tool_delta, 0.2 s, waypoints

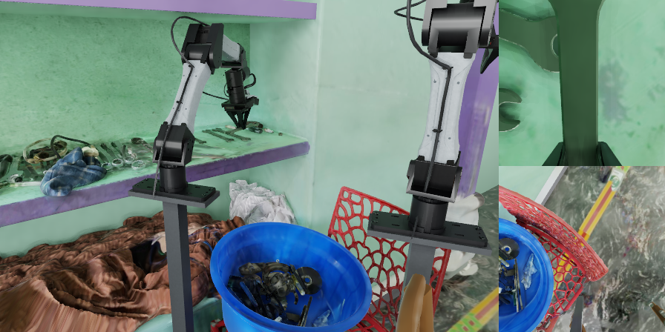R 482 47 877, 15 89 43, 93 2 -36, 98. L -27 277 1278, 14 99 8, 86 -8 -50, 16. Camera 343, 0 32 95, 100 0 0

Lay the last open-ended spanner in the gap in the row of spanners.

R500500500 L507470480504507470484
